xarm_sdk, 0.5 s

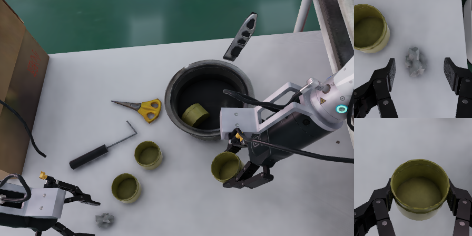R 336 3 94, -14 57 -81, 99 6 -13, 61. L 229 291 53, 2 -54 -84, -100 -3 0, 60. Camera 149 -2 701, 44 17 -88, 8 -99 -15
right.set_servo_cartesian([336.2, 3.3, 94.2, -170.7, -34.7, 88.4])
right.set_gripper_position(532)
left.set_servo_cartesian([229.4, 291.0, 53.1, 180.0, -32.8, -88.3])
left.set_gripper_position(521)

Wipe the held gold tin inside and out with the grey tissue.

right.set_servo_cartesian([336.3, 3.3, 94.2, -170.9, -34.7, 88.6])
right.set_gripper_position(437)
left.set_servo_cartesian([231.0, 289.8, 34.7, 179.9, -32.8, -84.2])
left.set_gripper_position(408)
